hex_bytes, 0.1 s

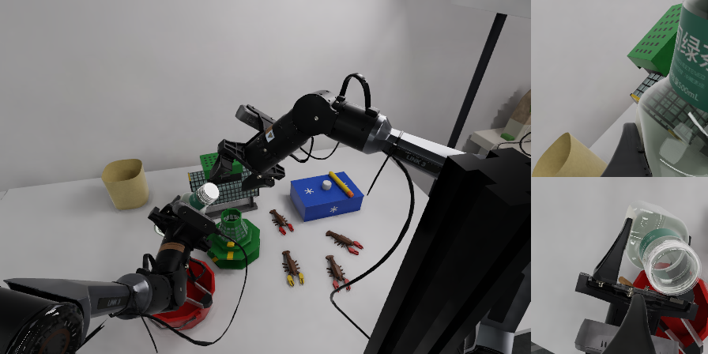R -67 348 456, -66 73 20, 75 61 25, 68. L -172 455 484, -3 10 99, 73 68 -5, 60. Camera 650, 0 60 80, 100 0 0

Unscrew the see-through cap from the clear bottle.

80080080080080080052B800800800800800800CEA
